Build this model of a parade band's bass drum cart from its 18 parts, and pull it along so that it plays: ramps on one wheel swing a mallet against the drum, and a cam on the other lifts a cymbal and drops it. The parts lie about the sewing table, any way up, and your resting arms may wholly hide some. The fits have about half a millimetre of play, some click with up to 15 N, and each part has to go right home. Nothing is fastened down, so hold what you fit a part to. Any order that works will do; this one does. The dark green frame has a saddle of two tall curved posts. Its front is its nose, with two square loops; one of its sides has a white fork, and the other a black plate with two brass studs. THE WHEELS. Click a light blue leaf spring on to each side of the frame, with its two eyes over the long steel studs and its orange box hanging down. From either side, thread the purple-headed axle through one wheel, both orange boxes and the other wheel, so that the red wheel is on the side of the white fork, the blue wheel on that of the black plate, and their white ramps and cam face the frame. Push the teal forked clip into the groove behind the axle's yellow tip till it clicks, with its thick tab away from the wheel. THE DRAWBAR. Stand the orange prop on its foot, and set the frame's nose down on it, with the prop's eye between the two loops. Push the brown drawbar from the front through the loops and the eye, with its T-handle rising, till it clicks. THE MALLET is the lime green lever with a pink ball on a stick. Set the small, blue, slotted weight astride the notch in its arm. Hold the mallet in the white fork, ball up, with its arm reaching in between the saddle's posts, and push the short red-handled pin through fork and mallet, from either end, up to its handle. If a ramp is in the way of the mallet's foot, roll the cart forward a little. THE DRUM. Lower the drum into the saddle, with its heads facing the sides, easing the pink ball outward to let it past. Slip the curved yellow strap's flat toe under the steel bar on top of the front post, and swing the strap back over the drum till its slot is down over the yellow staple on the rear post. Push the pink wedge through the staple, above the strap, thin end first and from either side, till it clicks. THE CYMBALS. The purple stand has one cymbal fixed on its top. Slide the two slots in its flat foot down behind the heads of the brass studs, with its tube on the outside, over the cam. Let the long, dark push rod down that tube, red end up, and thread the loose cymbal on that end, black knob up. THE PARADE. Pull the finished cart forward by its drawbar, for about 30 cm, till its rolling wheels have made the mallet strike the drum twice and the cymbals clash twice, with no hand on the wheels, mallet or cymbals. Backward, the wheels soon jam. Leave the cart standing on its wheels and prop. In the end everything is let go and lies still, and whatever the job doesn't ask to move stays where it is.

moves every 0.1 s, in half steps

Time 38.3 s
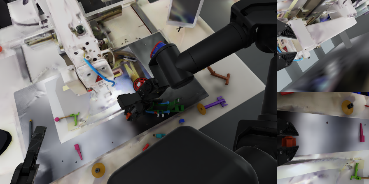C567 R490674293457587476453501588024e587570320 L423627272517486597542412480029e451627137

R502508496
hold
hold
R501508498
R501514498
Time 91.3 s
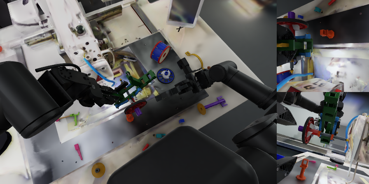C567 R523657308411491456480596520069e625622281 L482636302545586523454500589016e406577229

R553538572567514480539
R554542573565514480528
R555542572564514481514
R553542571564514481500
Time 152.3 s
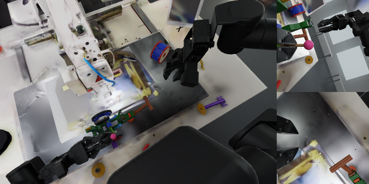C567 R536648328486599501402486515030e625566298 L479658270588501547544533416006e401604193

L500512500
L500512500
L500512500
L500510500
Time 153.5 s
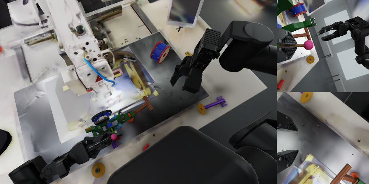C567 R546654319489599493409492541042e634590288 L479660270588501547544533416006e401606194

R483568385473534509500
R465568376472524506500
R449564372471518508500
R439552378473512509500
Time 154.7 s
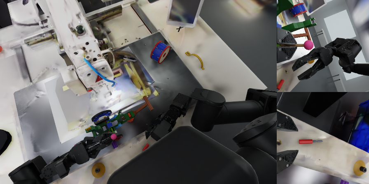C567 R517684266469587461422500562043e623625281 L479660270588501547544533416006e401606194

R497504496
hold
hold
R496506498500502500489
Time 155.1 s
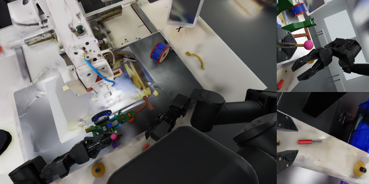C567 R517684266469587460422500562043e622625281 L479660270588501547544533416006e401606194

R496512495502502501489
R493522487499500502491
R491530482
R491534482
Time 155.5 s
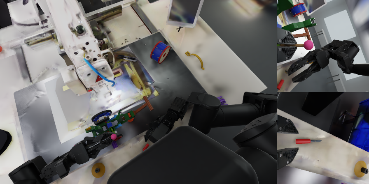C567 R515689264468586461422499562032e621627279 L479660270588501547544533416006e401606194

R491530482
R492526485
R491524486
R494518490
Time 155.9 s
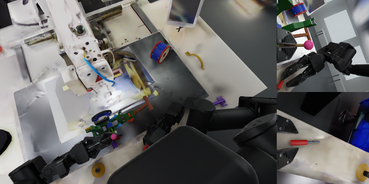C567 R514694261468586461422500562032e620630278 L479660270588501547544533416006e401606194

R497512494
R499506497
hold
R498500499500500500468
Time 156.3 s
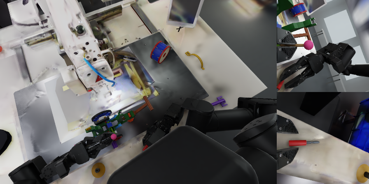C567 R513695261468586461422500562032e619631277 L479660270588501547544533416006e401606194

R500500500500500500468
R500500500500500500478
R500500500500500500489
R500500500500500500489
R500500500500500500489
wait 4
R500490500
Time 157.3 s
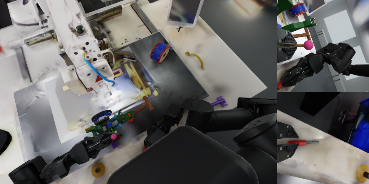C567 R513695261468586460422500562013e619631277 L479660270588501547544533416006e401606194

R500478500
R496460507508502506490
R493452514514504512490
R486462527528506524490
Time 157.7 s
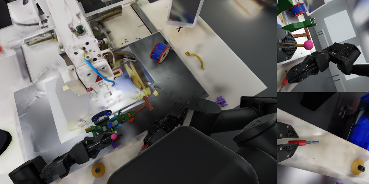C567 R511687264461587469424488564013e622627277 L479660270588501547544533416006e401606194

R481474537539510534490
R484484535543512538490
R484490535547512540490
R491490527545512539490
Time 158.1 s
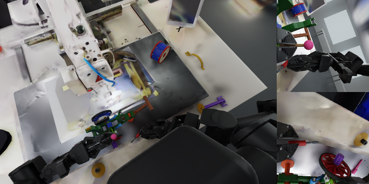C567 R505682275434575504441444558013e632618273 L479660270588501547544533416006e401606194

R494488520545512539490
R503480508546512537490
R509470496543514538490
R509466496542514540490
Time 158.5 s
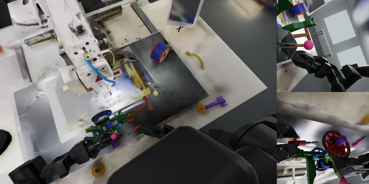C567 R504673280417543534469412536013e635616265 L479660270588501547544533416006e401606194

R506468501545514539490
R496478512544514536490
R487486520541514537490
R476500517533510528490
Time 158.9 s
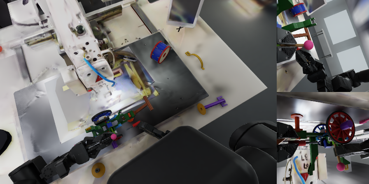C567 R503668283414506550498400507013e632626254 L479660270588501547544533416006e401606194

R464512508522506518490
R467510499511504510490
R474512493e477526475
R488506494
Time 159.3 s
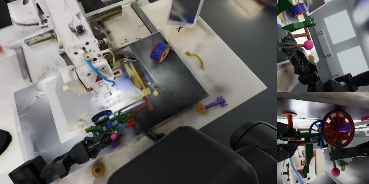C567 R497670283415496552504400500013e626634248 L479660270588501547544533416006e401606194

R496504498
R500502500
hold
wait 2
R496498498502498496490
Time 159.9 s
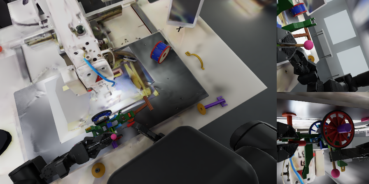C567 R497671282415497552503400500013e625634247 L479660270588501547544533416006e401606194

R493496496505498491490
R493494496503498495490
R496496495
R495498497
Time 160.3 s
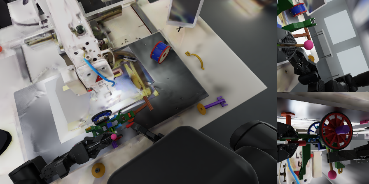C567 R496670282414499552500400498013e625634247 L479660270588501547544533416006e401606194

R493498496
R490498497
R490498497
R494498499
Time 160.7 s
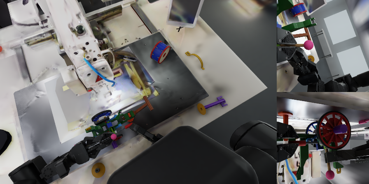C567 R495670281414499551500400498013e624635247 L479660270588501547544533416006e401606194

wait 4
R500502500
R498502499
R496500498
R493498496
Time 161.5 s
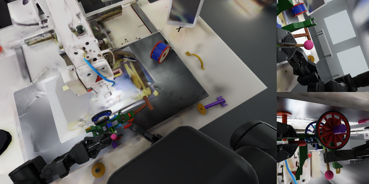C567 R494670281414499551500400498013e624635247 L479660270588501547544533416006e401606194

R491500495
R493502496
R493502496
R493500496
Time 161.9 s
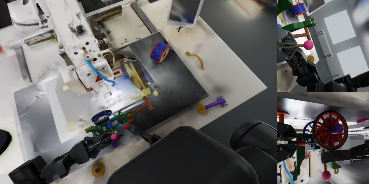C567 R492670280414499551500400498013e623636246 L479660270588501547544533416006e401606194

R493500496
R493502496
R491502495
R491502495
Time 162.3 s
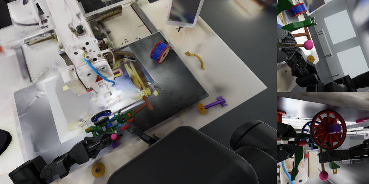C567 R491670279414499551500400498013e622637245 L479661270588501547544533416006e401606194

R490502493
R494502495
hold
hold
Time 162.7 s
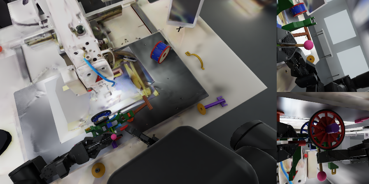C567 R490670279414499552500400498013e621638244 L479661270589502547543533416006e401606194

hold
L500500500498500499514
L500500500498500499512
L502500501500500500509
hold
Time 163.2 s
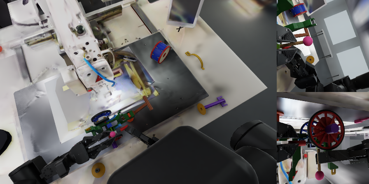C567 R490670278414499551500400498013e621638244 L479660270588501547544532416016e401606194

hold
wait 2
L492500494
L480500490
L460502481
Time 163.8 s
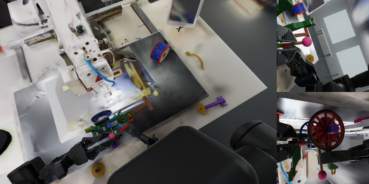C567 R490670278414499551500400498013e621638244 L477660268589501546543533416016e401606194

L446502474
L435504469
L432504469
L428504478493498496500
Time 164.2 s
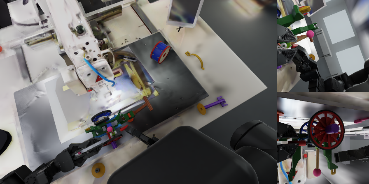C567 R490670278414499551500400498013e621638244 L465660263589500546544531416016e401605190

L425504488486498493500e502504483
L426506509475496487530e500500491
L424506528465494480530
L456506533468496483522
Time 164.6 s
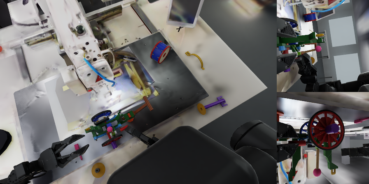C567 R490670278414499551500400498013e621638244 L450661266588500548548510413040e401605190

L487502534477498488508
L505496525490500493500
L516498517
L511500508
